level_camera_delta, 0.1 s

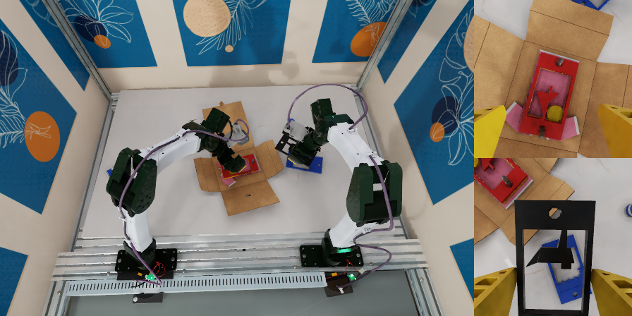R 202 836 521, -33 91 25, 53 -4 85, 71. L -27 860 508, 49 86 15, 51 -14 -85, 92. Camera 956, -2 86 50, 100 2 0

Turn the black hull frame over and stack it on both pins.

R472484511509528514489 L496491512496480478501
